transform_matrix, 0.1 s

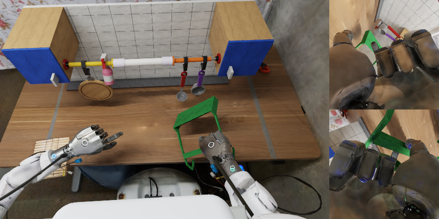R 294 -200 166, 36 -30 -88, -92 -24 -30, 17, tips -42 -152 238, -40 -177 238, -19 -147 138, 2 -149 134, 22 -156 126. L 360 157 144, 60 -48 -64, 38 -54 75, 42, tips -75 142 227, -75 196 228, -35 155 128, -17 158 123, 1 165 116. Camera 19 -17 903, 52 -2 -85, -5 -100 0
right matrix: 0.122 -0.924 0.363 0.294 -0.923 -0.240 -0.301 -0.200 0.365 -0.298 -0.882 0.166; gripper: 0.017; thumb: -0.042 -0.152 0.238; index: -0.040 -0.177 0.238; middle: -0.019 -0.147 0.138; ring: 0.002 -0.149 0.134; little: 0.022 -0.156 0.126
left matrix: 0.707 0.379 0.598 0.360 0.693 -0.539 -0.478 0.157 0.141 0.752 -0.644 0.144; gripper: 0.042; thumb: -0.075 0.142 0.227; index: -0.075 0.196 0.228; middle: -0.035 0.155 0.128; ring: -0.017 0.158 0.123; little: 0.001 0.165 0.116

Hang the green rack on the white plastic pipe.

right matrix: 0.267 -0.876 0.402 0.309 -0.867 -0.401 -0.296 -0.172 0.420 -0.270 -0.867 0.177; gripper: 0.000; thumb: -0.042 -0.151 0.238; ring: 0.002 -0.150 0.134
left matrix: 0.732 0.268 0.626 0.353 0.616 -0.651 -0.443 0.143 0.289 0.710 -0.642 0.142
